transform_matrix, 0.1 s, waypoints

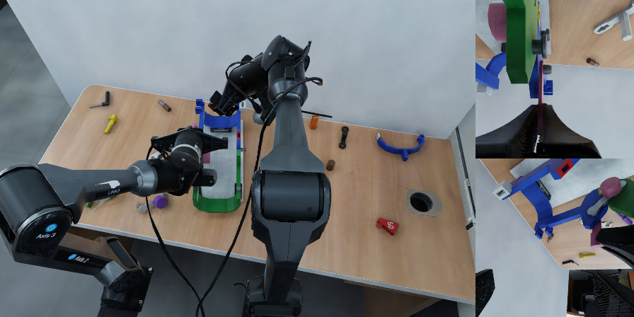R 378 14 239, 33 54 -78, -92 37 -14, 90. L 328 86 145, 84 17 -51, -20 98 1, 7. Camera -178 -117 807, 56 11 -82, 20 -98 1
right matrix: -0.215 -0.918 0.333 0.378 -0.758 0.372 0.535 0.014 -0.615 -0.137 -0.776 0.239; gripper: 0.090
left matrix: -0.503 -0.196 0.842 0.328 -0.095 0.980 0.172 0.086 -0.859 0.007 -0.512 0.145; gripper: 0.007

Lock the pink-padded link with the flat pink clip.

right matrix: -0.214 -0.919 0.332 0.378 -0.760 0.370 0.534 0.014 -0.614 -0.138 -0.777 0.240; gripper: 0.091
left matrix: -0.506 -0.198 0.839 0.328 -0.095 0.980 0.174 0.086 -0.857 0.008 -0.515 0.145; gripper: 0.000
